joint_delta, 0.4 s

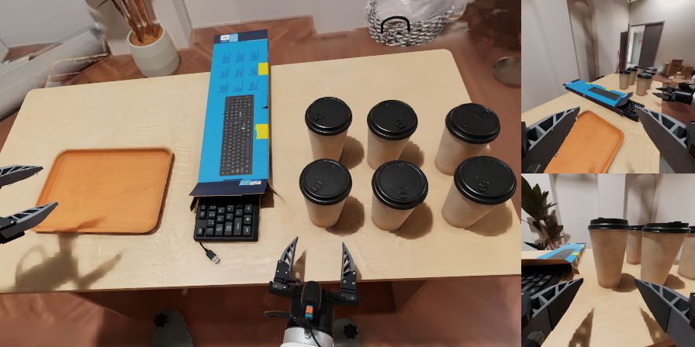R joints -128 -97 93 -109 -4 -11 -1, 376 -216 55, 99 -11 -13, -11 -99 1, 83. L joints 110 -46 -111 -106 -35 14 -57, 409 244 215, 60 -76 -24, -79 -62 0, 83. Camera 138 -210 703, 51 15 -84, 7 -99 -13

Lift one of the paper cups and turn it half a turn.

R549503504524501526500500 L484509511504492504487500
